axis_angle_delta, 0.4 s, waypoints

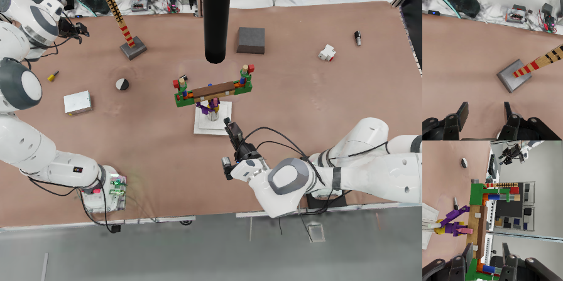R 115 -64 386, 90 36 -25, 21 14 97, 44. L 647 571 254, 39 -21 -90, 1 -97 23, 52. Camera -177 11 1164, 29 -1 -96, -6 -100 0

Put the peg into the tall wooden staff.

right position: 0.0 0.0 0.0; gripper: 4.4
left position: -1.6 19.1 -11.2; rotation: 0.55 0.25 -0.80 27.2; gripper: 5.2
